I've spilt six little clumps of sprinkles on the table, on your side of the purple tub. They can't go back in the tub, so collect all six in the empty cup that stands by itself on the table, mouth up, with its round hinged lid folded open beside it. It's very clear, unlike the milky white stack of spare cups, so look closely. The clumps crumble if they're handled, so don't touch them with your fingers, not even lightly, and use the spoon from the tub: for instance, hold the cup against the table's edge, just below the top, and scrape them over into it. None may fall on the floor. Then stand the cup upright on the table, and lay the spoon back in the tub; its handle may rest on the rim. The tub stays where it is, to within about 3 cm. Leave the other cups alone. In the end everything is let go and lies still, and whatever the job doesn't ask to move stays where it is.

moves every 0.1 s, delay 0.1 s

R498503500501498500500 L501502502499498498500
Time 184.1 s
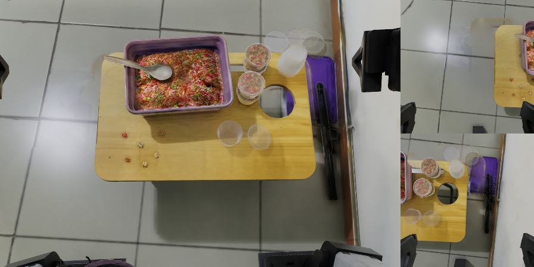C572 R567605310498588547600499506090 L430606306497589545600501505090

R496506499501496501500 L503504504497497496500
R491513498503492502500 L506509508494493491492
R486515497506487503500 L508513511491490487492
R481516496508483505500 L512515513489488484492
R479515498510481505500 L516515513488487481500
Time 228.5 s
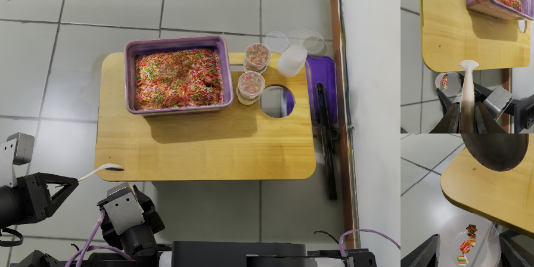C572 R467683277463548579590497544049 L452651278560569541575434500013

L501495498
L501495498
L501495498
L500496498
L500498498
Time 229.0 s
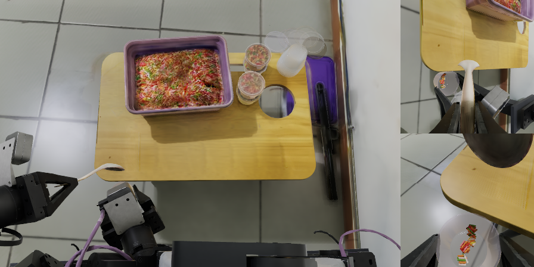C572 R467683277463548579590497544049 L452650278560569541575433502013

hold
hold
hold
hold
hold
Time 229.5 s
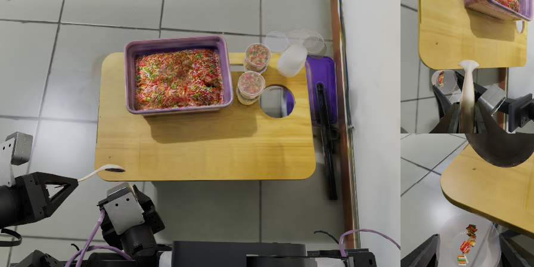C572 R467683277463548579590497544049 L452649277561569540574433503013

R500499499 L499497502498499500490
R500499497 L499493504495498499490
R500498494 L500485509490496496490
R501497492499501500500 L501480512484493492490
R501491491 L502479516479490490490
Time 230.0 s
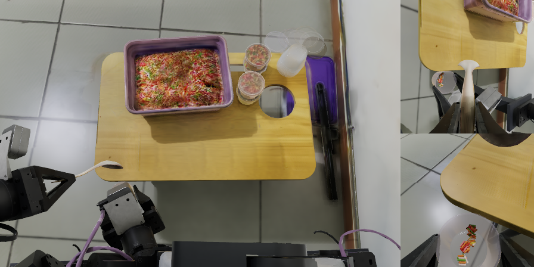C572 R467684276463549579590496544049 L452646279560570538575434505013

R501484491 L503480518476488489490
R499473495 L504484520475487488490
R498464497500501504500 L505485522474486489490
R498461499500501504500 L505489524474486489490
R500462500 L506491526473487489490
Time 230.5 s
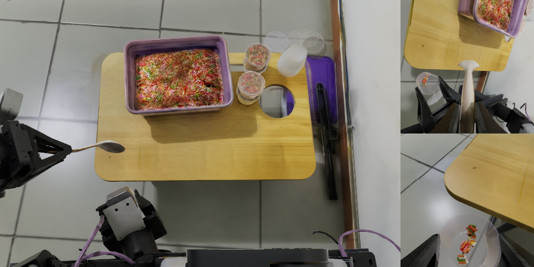C572 R468679274463551578589496544049 L452638289566571525565429529013

R503468504 L507493528473486489490
R505472508499501500500 L508494529473486488490
R506476514498501500500 L509496530474486488490
R508479520497501500500 L510497531474486487490
R509483523497500499500 L511499533474487487490
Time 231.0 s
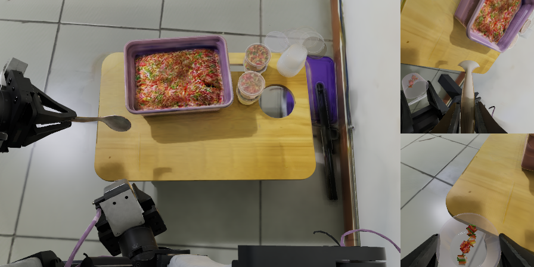C572 R469669276463550578590499543049 L454636302571569513552436556013

R510487522496498499500 L512500533474487487490
R510492521497497499500 L512502532474487487490
R510494520498497499500 L513504531473487486490
R508494520499497501500 L513506530473487486490
R506493521500497502500 L513508529472487486490
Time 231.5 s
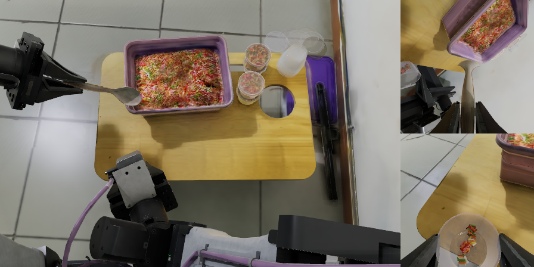C572 R475668286467554577591497541049 L456638317578563504537449578013

R503492521500497504500 L513510527472487486490
R501492520501496505500 L513511526472487486490
R497494515501496505500 L513514524471488486490
R494498512501496505500 L512516523471488486490
R492500508501497505500 L513519520475489488490
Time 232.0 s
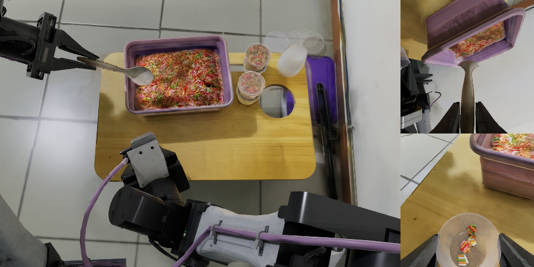C572 R479669294467555577591497541049 L459644330585553498522469592013

R493504505501497504500 L512519517479491490490
R495505503500498502500 L512517514483493492490
R495502503500498503500 L510515512487494493490
R495500503500499503500 L508515508489495494490
R495499502501499503500 L507514506492496495490
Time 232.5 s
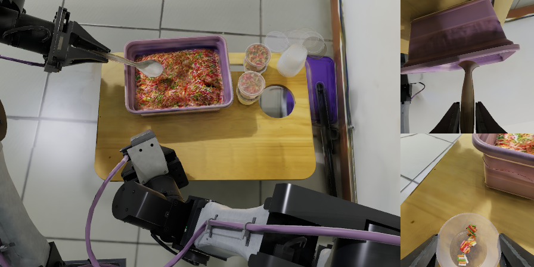C572 R478672296465555576590498543049 L462651337588546495514484598013

R496500501 L506513507494497496490
R496499501 L506513506495497496490
R497499501 L506512505495498497490
R498499501 L505513504495498497490
R498500501 L505513504495498497490
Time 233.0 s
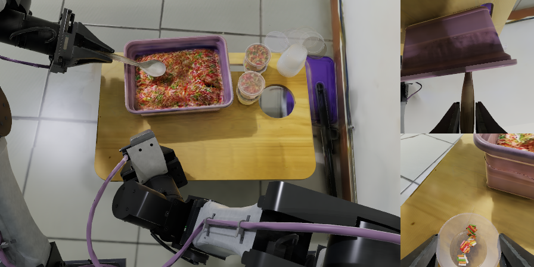C572 R478672296465554576590498543049 L462654339589545495513486598013

R498500501 L504513503495497497490
R498500501 L504510502495497497490
R498499501 L504508500495498497490
R498498501 L504507499494498496490
R498498501 L504507498494498496490
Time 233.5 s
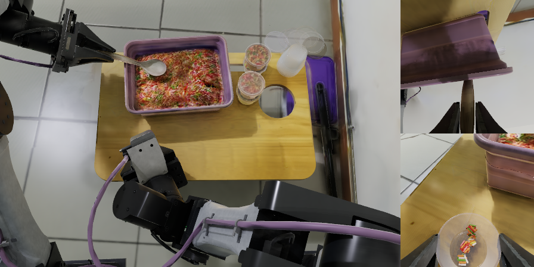C572 R478673296465554576590499543049 L462656340589546496512485598013

R498498501 L504507498494498496490
R498499501 L504506498494498496490
L504505498495498497490
L503504498495499498490
L502501498497499499490
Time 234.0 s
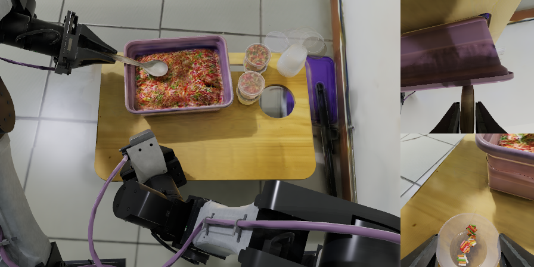C572 R477672296464553576590499543049 L463658340590544496511488599013

L501501498
hold
hold
R501500500499500500526 L500499500500500500526
R501500500500500500526 L500499500500500500526
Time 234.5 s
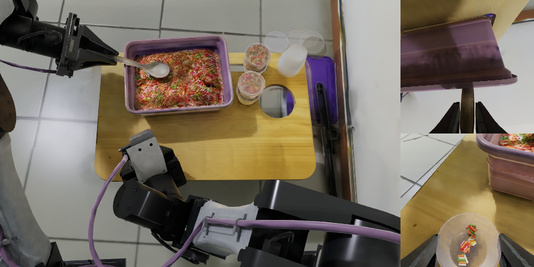C572 R477672296463553576590500544054 L464658339590542495510490599015

R501500500500500500516 L500499500500500500520
hold
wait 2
R501496497 L496497500500499500500
R502493494 L493494500500497500500
R505486488 L487487501500493500500
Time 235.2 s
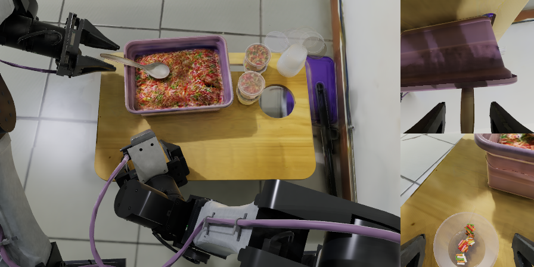C572 R478673296464554576590499544074 L464658339590542495510490599038

R507477485 L483480501501490500500
R508465482 L477464504503488501500
R510459482 L475451507506487502500
R513464486500503499500 L480451507506488501500
R513472489499503497500 L485458505505490501500
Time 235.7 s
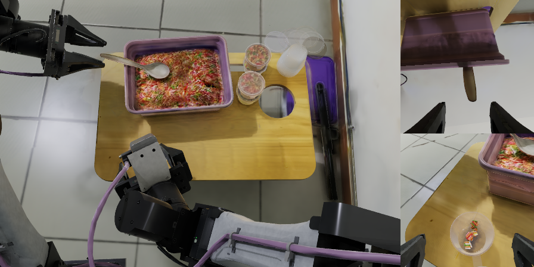C572 R479662291460552575589502546074 L458651339591542504499493600038

R509485494499503497500 L490474503503494500500
R505491496499503497500 L493486503502496500500
R502494498 L494492502502497501500
R500492498 L495492502503498501500
R498490499501502502500 L495492502504498501500
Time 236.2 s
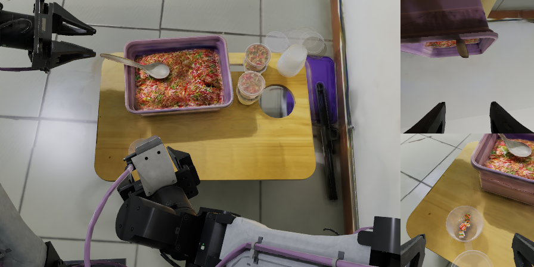C572 R482659289463555575589498545074 L456645339590542509493493600038

R497489500502502503500 L495492502504499501500
R497489500502502503500 L495492502504499501500
R498491501501501502500 L496493502504499501500
R499495500 L498494502503500501500
L500497501
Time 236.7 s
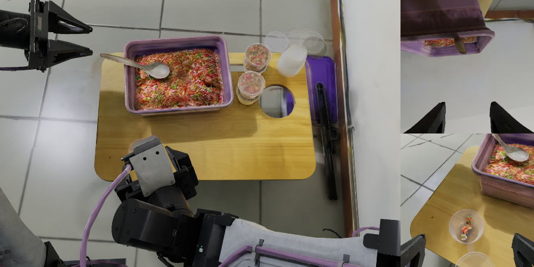C572 R481657289464554576590499544074 L455643339590542511492491599038

hold
hold
hold
hold
hold
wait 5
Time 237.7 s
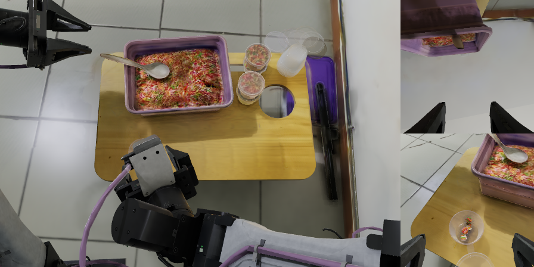C572 R481656289464554576590500543075 L455642340590543512492490599038

hold
hold
hold
hold
hold
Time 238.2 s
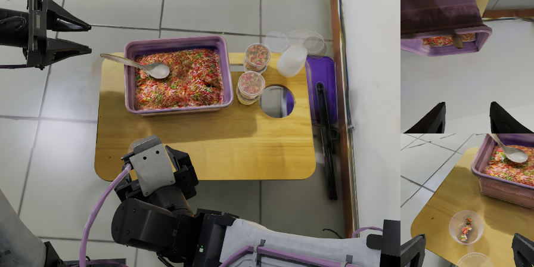C572 R481656289464554576590500543075 L455642340590543512492490599038

done
